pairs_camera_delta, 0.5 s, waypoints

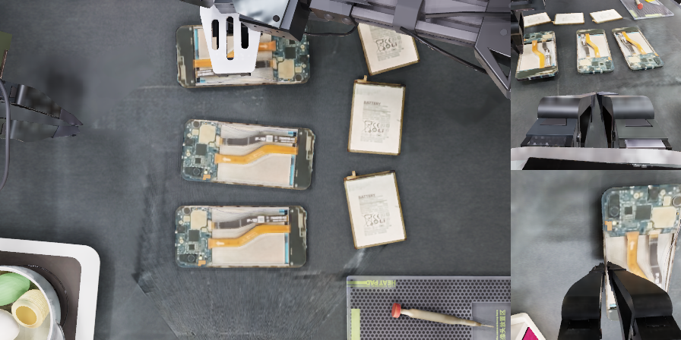R -14 -169 842, 16 1 99, 1 100 -2, 1. L -198 -49 787, 86 17 47, -19 98 -2, 0. Camera 865, -2 -2 -100

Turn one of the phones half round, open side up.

R: position x=+9 y=+1 z=+13 rotation rx=-0.7 ry=+2.3 rz=+0.1 grip=-1 | L: position x=+0 y=+0 z=+0 rotation rx=+0.1 ry=+0.0 rz=+0.1
